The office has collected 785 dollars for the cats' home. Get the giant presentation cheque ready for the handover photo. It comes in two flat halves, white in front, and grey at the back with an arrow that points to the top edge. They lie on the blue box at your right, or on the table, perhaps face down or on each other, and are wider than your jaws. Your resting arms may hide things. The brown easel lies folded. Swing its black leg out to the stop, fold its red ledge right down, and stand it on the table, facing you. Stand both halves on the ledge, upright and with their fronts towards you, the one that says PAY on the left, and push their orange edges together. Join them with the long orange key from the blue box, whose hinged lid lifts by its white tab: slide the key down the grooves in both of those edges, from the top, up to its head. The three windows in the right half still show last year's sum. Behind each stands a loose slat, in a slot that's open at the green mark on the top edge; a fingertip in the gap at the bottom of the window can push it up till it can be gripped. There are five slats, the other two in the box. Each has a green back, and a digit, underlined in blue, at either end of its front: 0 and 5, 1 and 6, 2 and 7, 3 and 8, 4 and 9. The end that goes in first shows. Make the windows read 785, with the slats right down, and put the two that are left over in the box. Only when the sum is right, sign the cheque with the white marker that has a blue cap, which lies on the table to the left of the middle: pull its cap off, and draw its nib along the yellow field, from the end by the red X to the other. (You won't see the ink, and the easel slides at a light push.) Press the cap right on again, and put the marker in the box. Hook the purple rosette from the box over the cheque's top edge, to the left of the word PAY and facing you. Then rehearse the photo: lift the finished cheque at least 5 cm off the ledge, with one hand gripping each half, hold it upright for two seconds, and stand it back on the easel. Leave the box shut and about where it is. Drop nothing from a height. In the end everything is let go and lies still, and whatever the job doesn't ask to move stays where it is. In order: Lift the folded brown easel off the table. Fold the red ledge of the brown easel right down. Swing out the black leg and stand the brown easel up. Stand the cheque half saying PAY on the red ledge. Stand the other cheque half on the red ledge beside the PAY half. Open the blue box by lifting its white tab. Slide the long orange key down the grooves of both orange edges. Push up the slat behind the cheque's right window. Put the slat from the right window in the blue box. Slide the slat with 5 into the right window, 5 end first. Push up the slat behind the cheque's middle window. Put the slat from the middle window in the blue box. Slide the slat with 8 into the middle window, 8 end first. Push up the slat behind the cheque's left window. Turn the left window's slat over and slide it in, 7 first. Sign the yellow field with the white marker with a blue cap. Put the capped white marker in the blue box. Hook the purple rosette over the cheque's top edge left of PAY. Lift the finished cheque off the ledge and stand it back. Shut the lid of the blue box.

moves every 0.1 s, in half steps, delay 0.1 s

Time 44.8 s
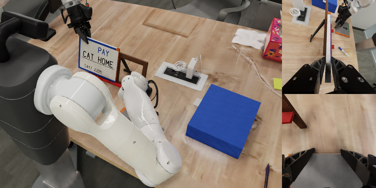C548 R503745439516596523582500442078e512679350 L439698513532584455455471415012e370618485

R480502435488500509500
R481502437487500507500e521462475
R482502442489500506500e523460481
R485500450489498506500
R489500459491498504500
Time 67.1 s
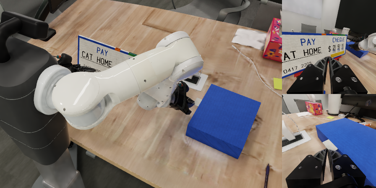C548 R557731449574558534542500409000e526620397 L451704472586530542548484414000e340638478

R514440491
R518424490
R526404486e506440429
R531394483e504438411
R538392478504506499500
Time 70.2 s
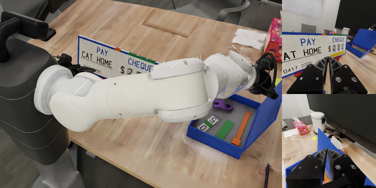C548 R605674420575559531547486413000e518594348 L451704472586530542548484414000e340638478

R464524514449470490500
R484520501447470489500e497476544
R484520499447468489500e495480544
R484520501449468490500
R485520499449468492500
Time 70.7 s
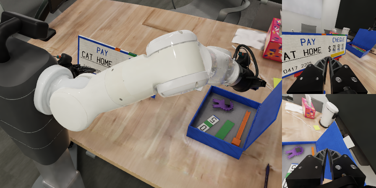C548 R601679421573564524563450441000e516588358 L451704472586530542548484414000e340638478

R487520499449466492500
R489520496447466493500
R489522494448466495500
R491522496448466495500
R492520493448466495500
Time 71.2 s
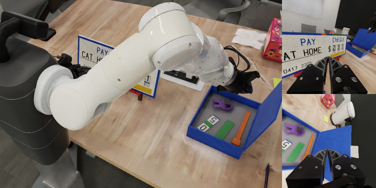C548 R598684420571569516570430491000e513583372 L451704472586530542548484414000e340638478

R492520493450466496500
R494522493451464498500e488500551
R496522493449464498500e488504551
R498522490451464500500
R498522492451462500500
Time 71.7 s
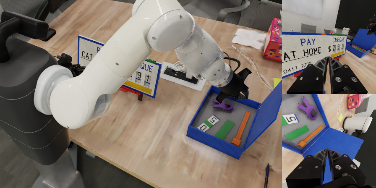C548 R596690419568573507563437546000e510583387 L451704472586530542548484414000e340638478

R498522490451462502500
R496522493452462504500
R498520490452462504500
R498522492452462504500
R500522492452462506500
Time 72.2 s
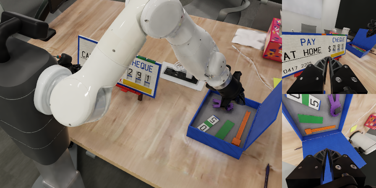C548 R595696418564577498541468586000e506586400 L451704472586530542548484414000e340638478

R500524492452460506500
R502522489455460507500e495524534
R500524488455460509500e498524529
R504522489457460509500
R504524489455458511500
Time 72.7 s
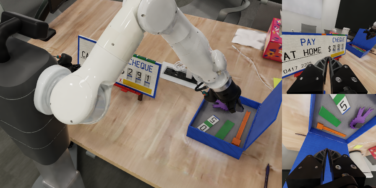C548 R595702415560579489505509599000e504593410 L451704472586530542548484414000e340638478

R506524489456460513500
R506524489458460513500
R506526491458458513500
R508528488458458515500
R508528488461458516500e511532512
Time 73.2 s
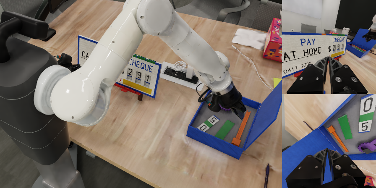C548 R595709413555581480465544583000e504601417 L451704472586530542548484414000e340638478

R507526486461458516500e512532508
R507528486463458518500
R509530486461458520500
R515544483471470516500
R519560484482482510500
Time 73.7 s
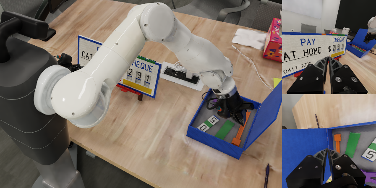C548 R598717410550582473432557546000e507610419 L451704472586530542548484414000e340638478

R513554483491492504500
R508540490e525524483
R505518497e519506484
R502506498
hold
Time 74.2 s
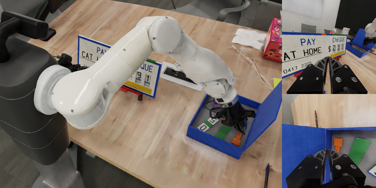C548 R600725408550582471429557541000e512618418 L451704472586530542548484414000e340638478

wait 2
R505510503
R507524503
R507544503498498500500
R509556502
R506550501e526534476
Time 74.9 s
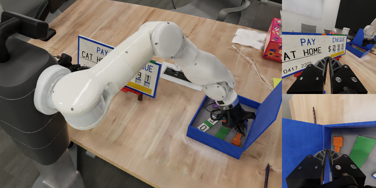C548 R602732409550582472429558540000e513622417 L451704472586530542548484414000e340638478

R501536496e525518474
R493520504
R487512507
R481506508
R478504511e503486495
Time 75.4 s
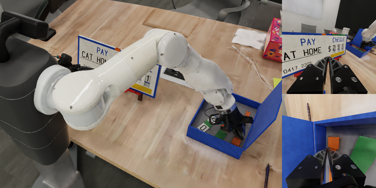C548 R601737409550582471429558540000e516625414 L451704472586530542548484414000e340638478

R479498515e504480491
R478494513
R486474503509500504514
R491456498515498505507
R492458491526500505509
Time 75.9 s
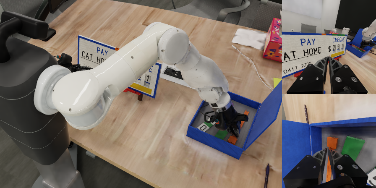C548 R597733412549584476427554542009e517618411 L451704472586530542548484414000e340638478

R483474489532500508505
R478482484533502511513
R477482486533502513509e522450428
R479480488533500513513e521456424
R477480488535502513510
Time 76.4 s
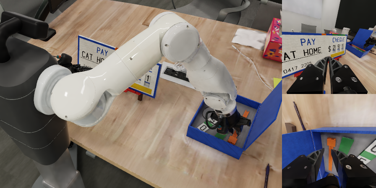C548 R592728410540591503422532554024e521605398 L451704472586530542548484414000e340638478

R479480486533502513514
R479482486533502513509
R490490490520502508505
R497498495505502503500
hold
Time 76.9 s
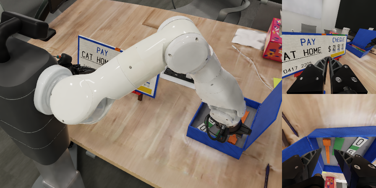C548 R588725408533592522421514560038e523600386 L451704472586530542548484414000e340638478

hold
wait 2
R506502499493500497495
R509508496485500495495
R518516496474498491487
R522520495465498491489
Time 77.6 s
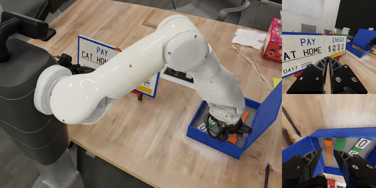C548 R590726406536592512422523558029e523603390 L451704472586530542548484414000e340638478

R522522495463498491484
R523524495463498491489
R523526493462498494488
R523526495462498494493
R516532499474498495491
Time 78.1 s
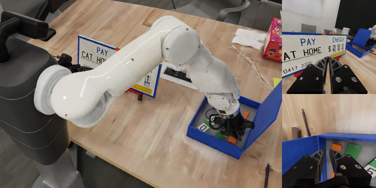C548 R597731404543588481424546546005e521612403 L451704472586530542548484414000e340638478

R508540500487498497500
R496532499494500499500
R485520505e507510494
R484508510e504496491
R481504508
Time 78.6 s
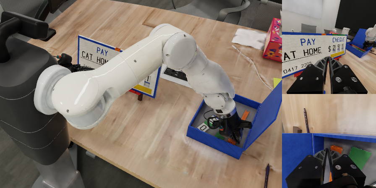C548 R596737406544586476425550542000e520618407 L451704472586530542548484414000e340638478

R490496502
R496490501
R496472501511500502514
R492458502524500505509
R488460500532500508514e515436434
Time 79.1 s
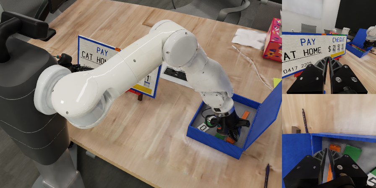C548 R594732407542589483423545546010e521613402 L451704472586530542548484414000e340638478

R484470499536500507508
R478478501539502510516
R478478501539502510511
R480478500539500510516
R479478498537500513511
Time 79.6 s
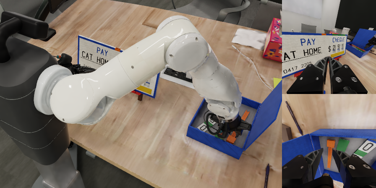C548 R589726408535592515420522556032e524602387 L451704472586530542548484414000e340638478

R489486496522502508506
R497496496506502501500
hold
hold
hold
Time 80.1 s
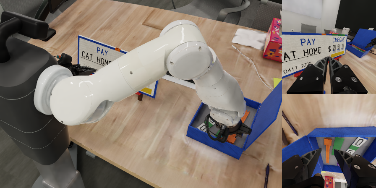C548 R588724408533592523420514558037e525601380 L451704472586530542548484414000e340638478

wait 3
R507520503
R511536504
R510542500
R508536500
R508528500498498502500
R506518499
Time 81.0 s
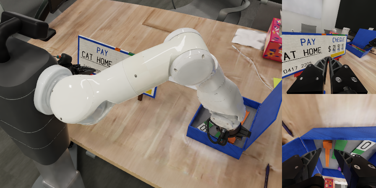C548 R590732410532592523419514557037e527607381 L451704472586530542548484414000e340638478

R504514497
R500516498
R500516498
R502516498
R502516498
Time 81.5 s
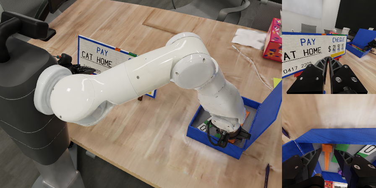C548 R590736410532592523419514557037e528610382 L451704472586530542548484414000e340638478

R502512498
R502506498
hold
hold
hold
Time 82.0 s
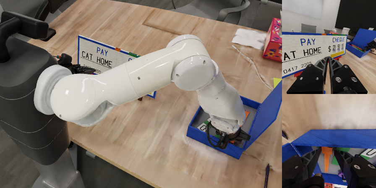C548 R590737409532592523419514557037e529612382 L451704472586530542548484414000e340638478

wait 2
R500500500502500500463
R500500500502500500463
R498500498500500500472
R498500498498500500472
R500500500500500500472
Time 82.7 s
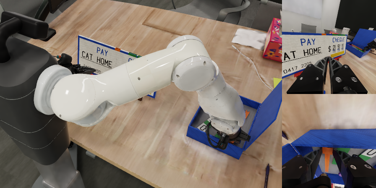C548 R591737409532592524419514557030e529611382 L451704472586530542548484414000e340638478

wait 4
R494480501
R489462504
R484430513
R479410519
R464398534506512501490
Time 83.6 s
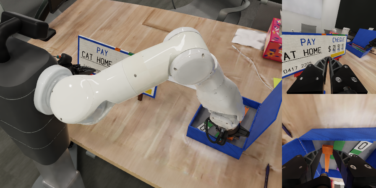C548 R587726410531592523419513557030e525602380 L451704472586530542548484414000e340638478

R450396545513524503490
R429398562522536508490
R420400568529544510490e448426446
R413404573529544512490e451438441
R412402576531544512490
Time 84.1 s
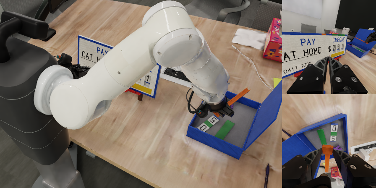C548 R570703423534590528445494583030e513583372 L451704472586530542548484414000e340638478

R412402576532542514490
R413404573530542514490
R416408575530544514490
R414412575532544516490
R416420575532544518490e490498463
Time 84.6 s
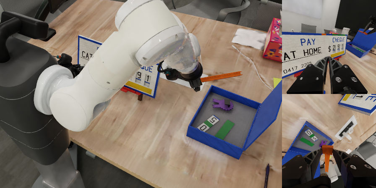C548 R547678443536585538493461592030e504575362 L451704472586530542548484414000e340638478

R417428574531542520490e503506473
R416436575534542524490
R421442572533542522490
R421446572532540524490
R421448572532540526490
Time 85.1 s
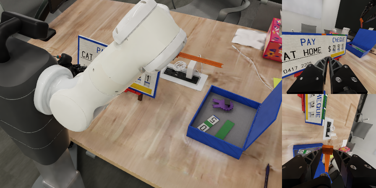C548 R527663461537580547540440570030e505576362 L451704472586530542548484414000e340638478

R423446573532540526490
R423448571532540526490
R425452571532538528490
R425458571532538528490e473480559
R431464570530538528490e445460560
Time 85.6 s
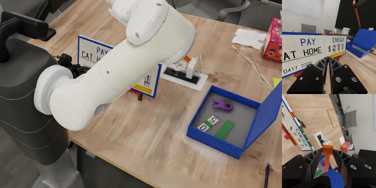C548 R509651479536574556576442528030e506577372 L451704472586530542548484414000e340638478

R435462571532540528490
R439470568532538528490
R440478566530536528490
R442484565531536530490
R443486567531536532490
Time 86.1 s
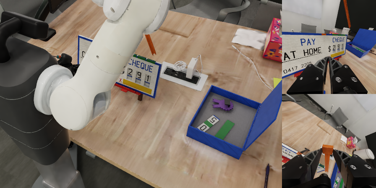C548 R494643496538567564592466481030e495572387 L451704472586530542548484414000e340638478

R442490565529534533490
R442490565530534535490
R450504553527528529490
R455516540521522524490e518538556
R471528516509512514490e535540540
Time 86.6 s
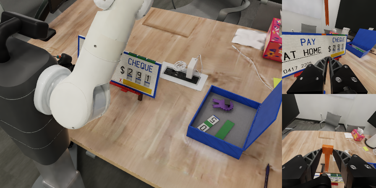C548 R483642508539561569588496453030e491574398 L451704472586530542548484414000e340638478

R482532502502502508490
R495518497
R500506498e511508504
Re509508502
hold
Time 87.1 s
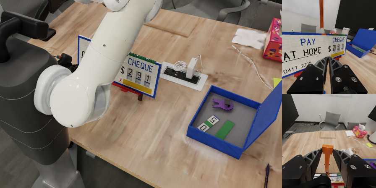C548 R481646509538561569588500452030e495579402 L451704472586530542548484414000e341639478

hold
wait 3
L524502497500496500500
L545502493502492498500
L583502475505492495500
L605508466505490497500
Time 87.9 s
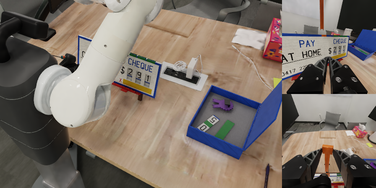C548 R481646509538561569588500452030e496579402 L458703474582527550555486418000e353644480

L621508454505492495500
L621508452505490495500e627596482
L611506456505492495500e601596467
L596512460501490496500
L570510471502492498500
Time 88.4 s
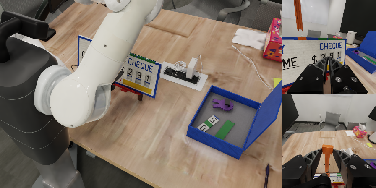C548 R481646509538561569588500452030e496579402 L486704468576520562564489424000e381663479

L554502474502496498500e538550466
L528502486e510538478
L506508491
L501504496
hold
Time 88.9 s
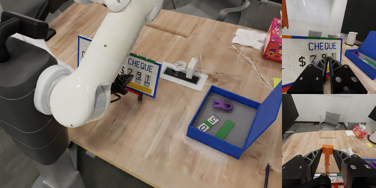C548 R481646509538561569588500452030e497580402 L491705465575520563566489425000e387669475

hold
R500504498500496500490
R500506498498492502490
R501510496499488504490e545526491
R505512493499486504490e555534489
R500516492497490505490
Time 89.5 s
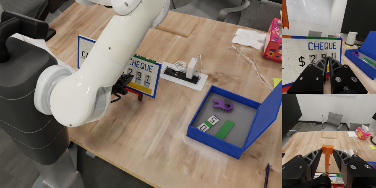C548 R481647508531562572592500460030e501582401 L491705465575520563566489425000e387669475

R499512496499492504490
R497512496498492502490
R501516494e522520499
R501516496e519522504
R497518496
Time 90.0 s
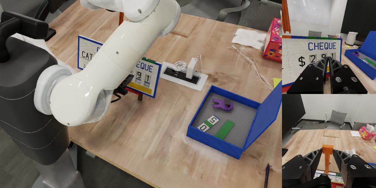C548 R481650507527563573593501464030e506586400 L491705465575520563565489425000e387669475

R497516496
R497512496
R499514496
R499514496e511516504
R499514496e511516504
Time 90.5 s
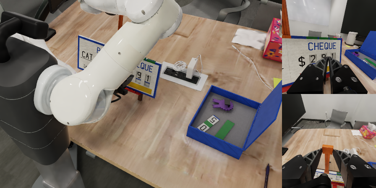C548 R480653506527563573593501464030e508588400 L491705465575520563565489425000e387669475

R500508498
hold
hold
hold
R499512496 L520522496
R497524495 L538546494
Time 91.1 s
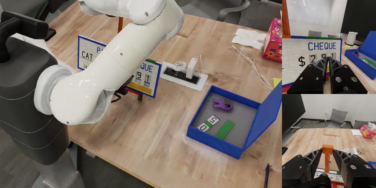C548 R480655506527563573593502464030e509590401 L493706465575519563566489425000e388671473

R496526493 L535542491e511542467
R496536491 L536544486e508548461
R493550487 L538556488
R493548485 L532548489
R490554484 L517520492
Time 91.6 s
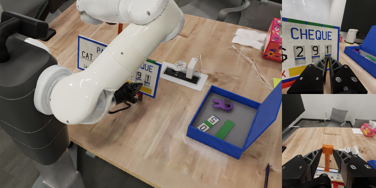C548 R479664503527563573593502464030e510592403 L502718464575520563566489425000e392679466

R490562484 L505504495e491516488
R487576478 Le483516489
R487574478 L494506501
R490570480 L495504503
R490560484 L496500503
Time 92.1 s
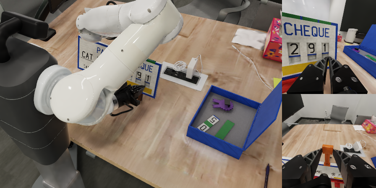C548 R477679499527563573593502464030e510597408 L503718463575520563565489425000e392682464

R491548486
R494528491 Le486512493
R496524491 Le484516491
R496526493 L496506501
R494528491 L496504501
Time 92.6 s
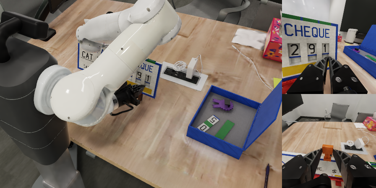C548 R476687497527563573593502464030e509600411 L503718463575520563565489425000e391683462

R496520493
R497518495
R497518495 Le488510492
R494520493 Le486512491
R496520493 L496506501
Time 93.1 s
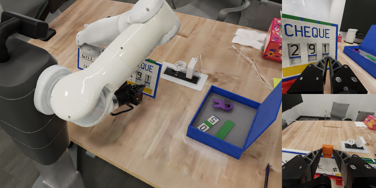C548 R476690496527563573593502464030e509602413 L503718463575519563565489425000e390684462

R497514495
R497508496
R498506498
R498506498
R498506498
R497506496
R497506496
R497506496
R498506498
R498506498498500500518
R497506496498500500518
